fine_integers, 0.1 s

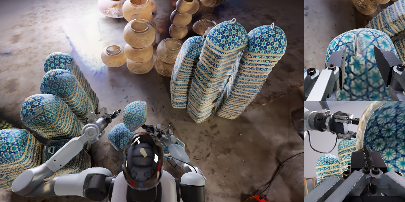R 435 78 494, 16 79 60, 97 0 -26, 2. L 488 235 581, 78 -31 -55, 11 -79 60, 36. Camera -92 -34 1604, 55 3 -83, 5 -100 0
43524,7837,49399,-8769,-5039,-13261,187,48818,23510,58121,23217,4981,10663,3631

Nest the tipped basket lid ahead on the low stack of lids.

43518,7836,49396,-8769,-5030,-13262,0,50127,22890,56732,23303,5166,10580,3392
